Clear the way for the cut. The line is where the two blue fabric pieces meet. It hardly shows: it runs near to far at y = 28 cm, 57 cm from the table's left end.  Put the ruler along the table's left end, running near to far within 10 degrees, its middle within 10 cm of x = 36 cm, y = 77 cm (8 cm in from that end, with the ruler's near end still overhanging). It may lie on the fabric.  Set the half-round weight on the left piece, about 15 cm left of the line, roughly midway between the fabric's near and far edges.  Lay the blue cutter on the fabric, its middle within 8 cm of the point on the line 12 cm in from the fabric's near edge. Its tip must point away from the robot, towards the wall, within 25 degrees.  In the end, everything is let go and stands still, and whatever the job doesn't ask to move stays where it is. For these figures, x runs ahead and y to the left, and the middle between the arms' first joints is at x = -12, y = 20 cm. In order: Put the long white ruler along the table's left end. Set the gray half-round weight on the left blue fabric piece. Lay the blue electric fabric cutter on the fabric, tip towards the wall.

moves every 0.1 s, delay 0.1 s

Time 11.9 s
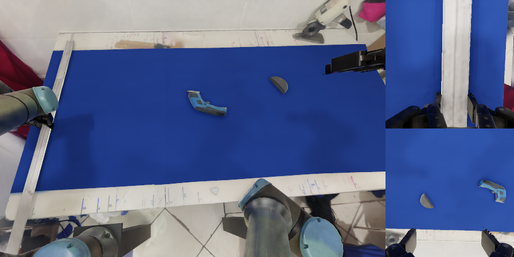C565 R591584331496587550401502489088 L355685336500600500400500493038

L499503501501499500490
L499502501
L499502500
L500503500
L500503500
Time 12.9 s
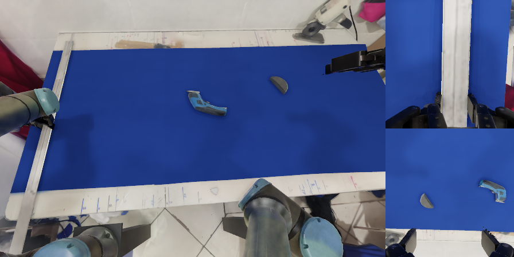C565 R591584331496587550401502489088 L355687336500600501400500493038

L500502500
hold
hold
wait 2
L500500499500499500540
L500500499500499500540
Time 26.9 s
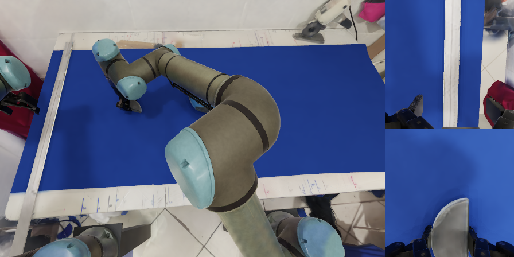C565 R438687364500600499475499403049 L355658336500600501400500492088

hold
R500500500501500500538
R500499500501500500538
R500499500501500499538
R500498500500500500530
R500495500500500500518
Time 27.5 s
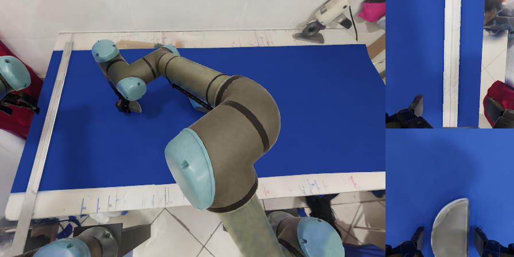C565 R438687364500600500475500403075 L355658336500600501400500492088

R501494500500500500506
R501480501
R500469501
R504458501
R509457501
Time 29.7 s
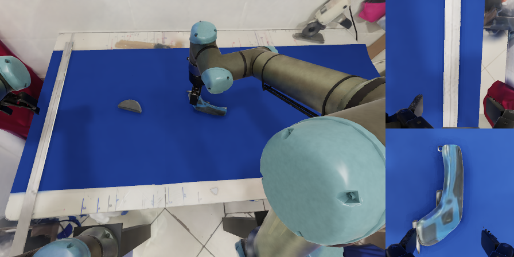C565 R514672366500600500475500403087 L355658336500600501400500492088

R538507483
R517503493
R504500499
hold
hold
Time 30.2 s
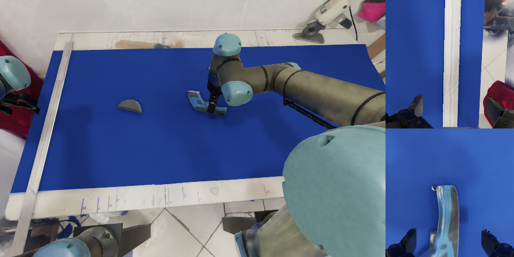C565 R527675360500600500475500403087 L355658336500600501400500492088

hold
R499505500499500500500
R498509500
R498513500499501500500
R498513501
R499514499500501500476
R499514499500500500476
R499514499500500500477
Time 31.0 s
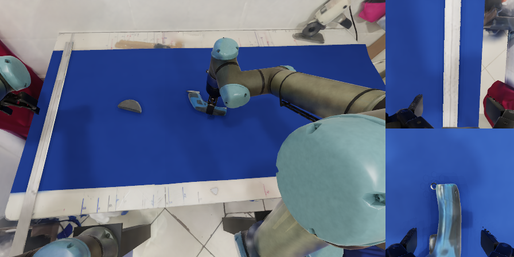C565 R527680361500600500474500403078 L355658336500600501400500492088

R499514499500500500493
R500514499
R500513499
R500510499
R500507499
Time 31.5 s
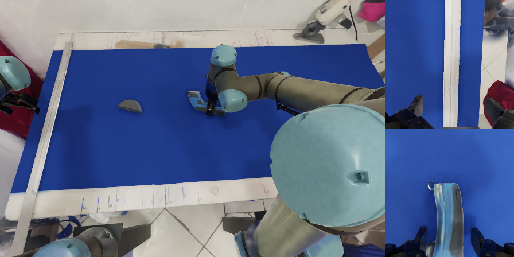C565 R527686361500600500474500403063 L355658336500600501400500492088

R500504499499500500460
R500503500499500500460
R500501500500500500460
R500501500500500500460
R500500500500500500466
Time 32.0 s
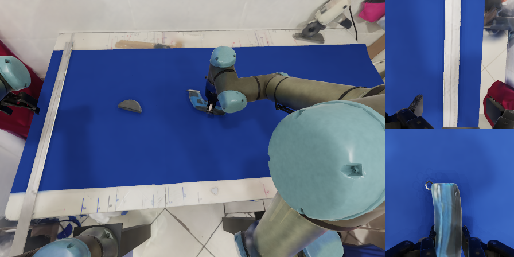C565 R526687360500600499474499403034 L355658336500600501400500492088

R500500499500500500466
R500500500500500500466
hold
hold
hold
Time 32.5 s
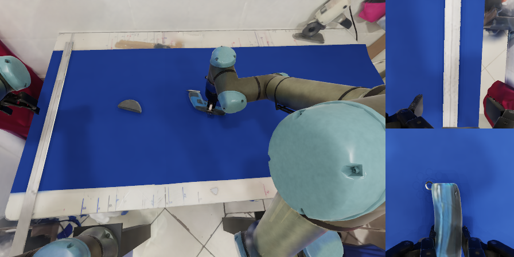C565 R526687360500600499474499403034 L355658336500600501400500492088

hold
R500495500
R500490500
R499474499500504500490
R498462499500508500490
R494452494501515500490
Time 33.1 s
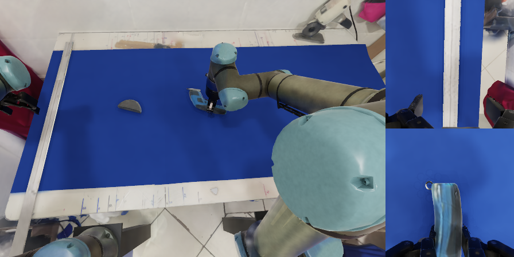C565 R526682360500600499472499404034 L355658336500600501400500492088

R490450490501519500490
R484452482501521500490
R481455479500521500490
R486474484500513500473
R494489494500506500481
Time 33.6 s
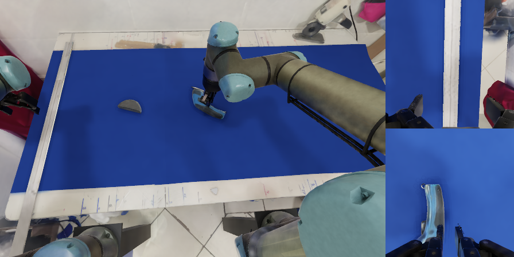C565 R521661354500600499445499417011 L355658336500600501400500492088

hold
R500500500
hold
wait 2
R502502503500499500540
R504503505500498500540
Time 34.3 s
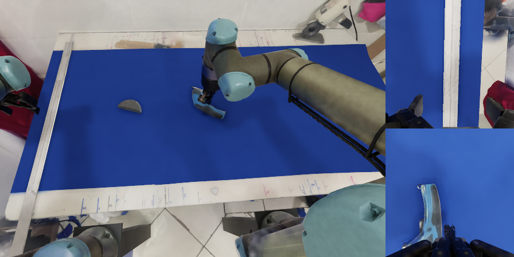C565 R520659353500600499443499418001 L355658336500600501400500492088

R506505508501498500540
R505506508501498500540
R505509507500498500540
R505511506500498500540
R505512506500498500537
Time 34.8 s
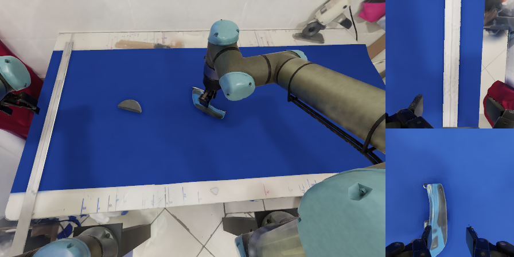C565 R522662356500600500446500416056 L355658336500600501400500492088

R505513506500498500525
R505514505500498500513
R504515505
R503510502
R502511502
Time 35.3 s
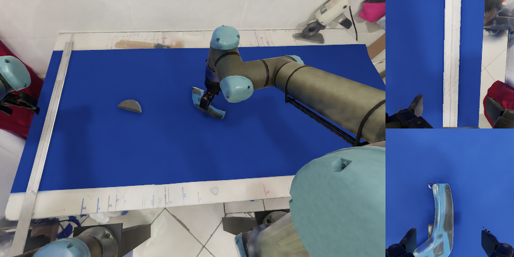C565 R524668359500600500448500415087 L355658336500600501400500492088

R502512502
R502511503
R502511502500499500500
R502513501
R501513501
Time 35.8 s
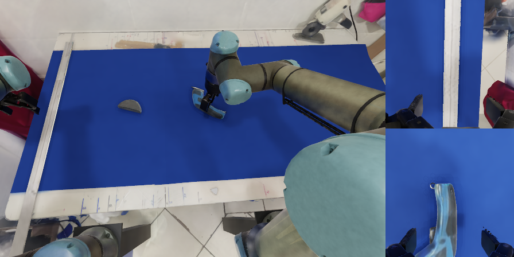C565 R525673359500600500448500415087 L355658336500600501400500492088

R501512500
R501511500
R501512500
R501510501
R500509500500500500475
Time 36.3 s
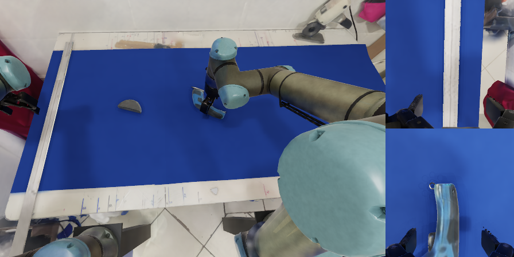C565 R525678360500600500448500414087 L355658336500600501400500492088

R500508500500500500475
R500508500500500500477
R500506500500500500493
R500506499
R500505499
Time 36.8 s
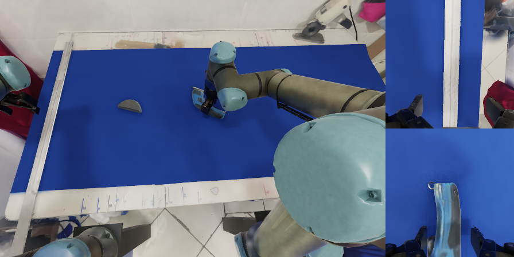C565 R525682360500600500448500414063 L355658336500600501400500492088

R500506500
R500505500
R500505500
R500503499
R500503500
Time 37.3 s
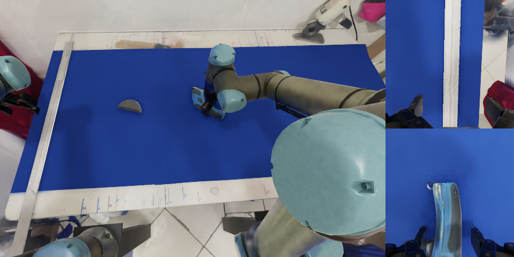C565 R525684360500600500448500414063 L355658336500600501400500492088

R500503500
R500504500
R500503499
R500503499
R500503500
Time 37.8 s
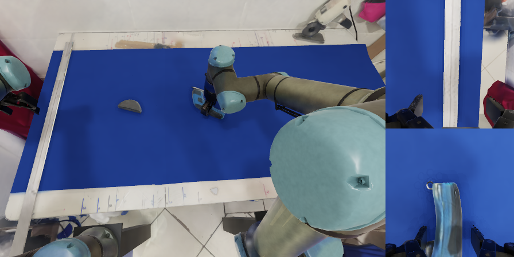C565 R525685360500600500448500414063 L355658336500600501400500492088

R500503500
R500503500
R500503499
R500503500
R500503499
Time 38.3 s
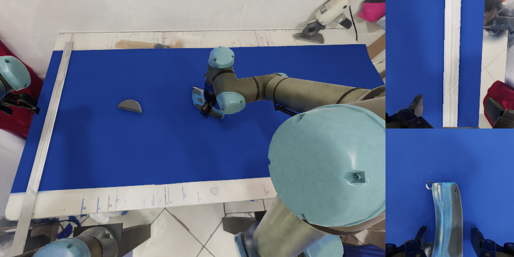C565 R525686360500600500448500414063 L355658336500600501400500492088

R500503500
R500503500
R500502500500500500460
R500501500500500500460
R500500499500500500460
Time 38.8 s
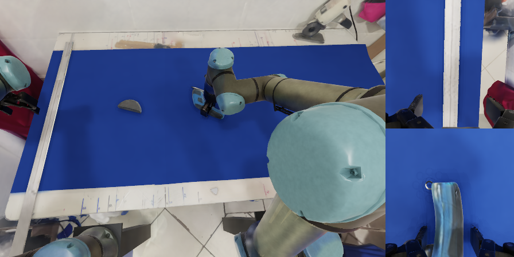C565 R525687360500600500448500414054 L355658336500600501400500492088

R500500500500500500460
R500499499500500500465
R500499499499499500466
R500499499499499500466
hold
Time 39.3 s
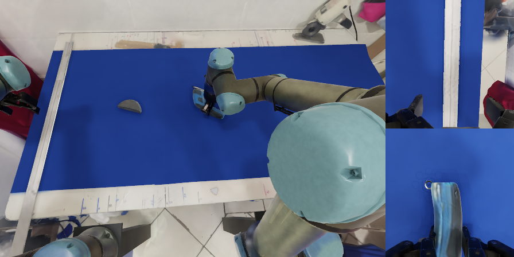C565 R525687359500600500449500414034 L355658336500600501400500492088

hold
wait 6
R500495501501501500490
R500491502
R500479500501504500490
R499472497500506500490
